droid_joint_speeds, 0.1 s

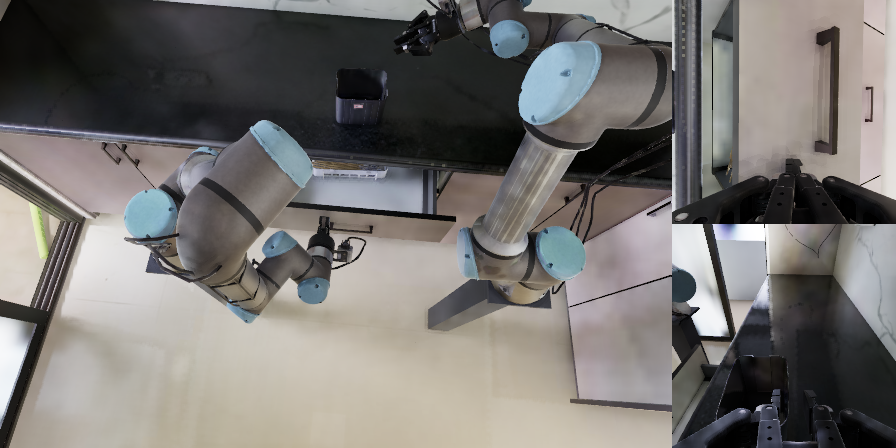R joints 91 -71 103 -119 -35 87, 554 -84 214, -4 82 -57, 100 5 0, 26. L joints -32 -52 141 -142 -45 133, 150 78 -92, 83 -1 -56, -56 0 -83, 0. Camera -304 28 1054, 36 1 -93, 9 -100 2

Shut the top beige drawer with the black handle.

[0.00, 0.00, 0.00, 0.00, 0.00, 0.00, 0.71, 0.12, 0.08, 0.01, -0.12, 0.13, 0.09, 1.00]
